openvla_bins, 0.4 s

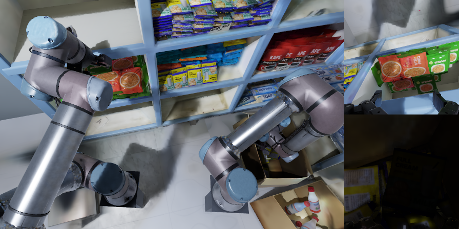R 568 187 1366, -8 52 85, 26 -81 53, 87. L -290 -187 785, 2 0 100, -100 -3 2, 88. Camera 1346, 0 -49 -87

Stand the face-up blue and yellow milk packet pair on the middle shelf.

124 129 128 135 134 150 254 128 128 128 128 128 128 255
